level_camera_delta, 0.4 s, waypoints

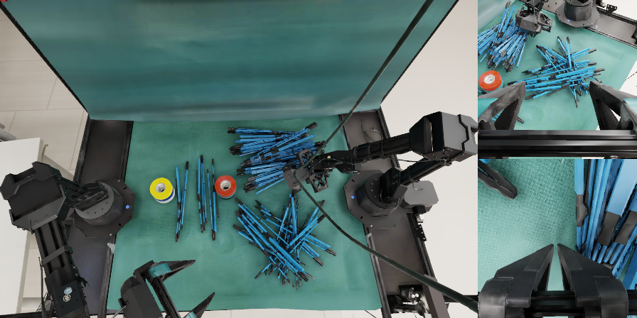R 247 963 400, -9 98 20, -42 -22 88, 0. L -78 615 25, 74 43 51, 58 -1 -82, 70. Camera 980, 0 90 43, 100 0 0

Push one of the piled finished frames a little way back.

R501500503500502500500 L500500500500500500501
